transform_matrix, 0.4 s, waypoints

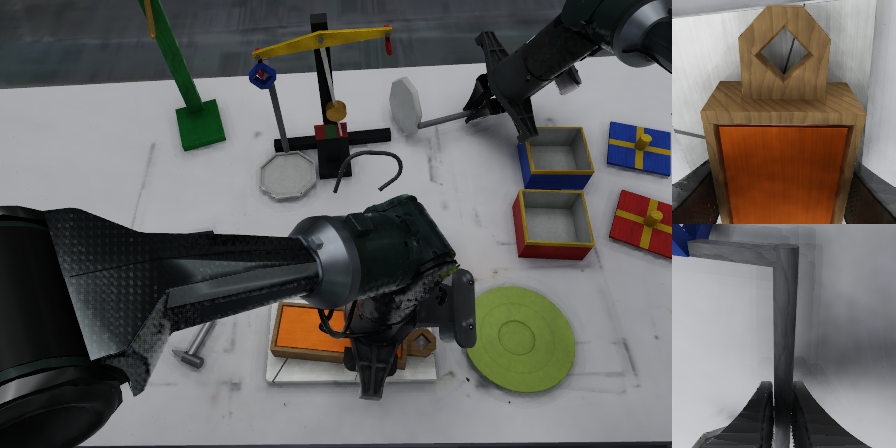R 532 -187 34, 23 42 -88, -88 -28 -37, 9. L 194 -5 29, 2 16 -99, -99 12 0, 59. Camera 17 -2 569, 52 5 -85, -2 -100 -7
right matrix: 0.406 -0.884 0.233 0.532 -0.861 -0.285 0.422 -0.187 -0.306 -0.372 -0.876 0.034; gripper: 0.009
left matrix: -0.121 -0.992 0.015 0.194 -0.980 0.122 0.159 -0.005 -0.159 0.004 -0.987 0.029; gripper: 0.059

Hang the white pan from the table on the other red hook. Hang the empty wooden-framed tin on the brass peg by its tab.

right matrix: 0.555 -0.690 0.464 0.541 -0.830 -0.495 0.257 -0.178 0.052 -0.528 -0.848 0.091; gripper: 0.000
left matrix: -0.120 -0.993 0.013 0.197 -0.981 0.121 0.154 -0.006 -0.154 0.005 -0.988 0.057; gripper: 0.049
